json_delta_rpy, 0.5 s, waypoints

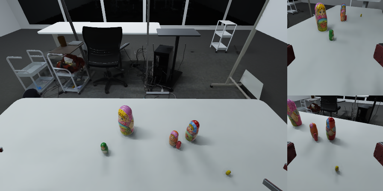R 490 -376 201, 87 39 -31, 41 -91 0, 86. L 524 446 197, 39 -86 -31, -91 -42 1, 86. Base. Head 0 40. Camera 347 0 612, 77 0 -64, 0 -100 0

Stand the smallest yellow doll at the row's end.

{"right": {"position": {"x": 0.0, "y": 0.0, "z": 0.1}, "rotation": {"roll": 0.0, "pitch": -0.1, "yaw": 0.0}}, "left": {"position": {"x": 0.1, "y": 0.1, "z": -0.3}, "rotation": {"roll": -0.1, "pitch": 0.2, "yaw": 0.0}}, "base": {"forward": 24.8, "left": 0.4, "turn_left": -0.1}}
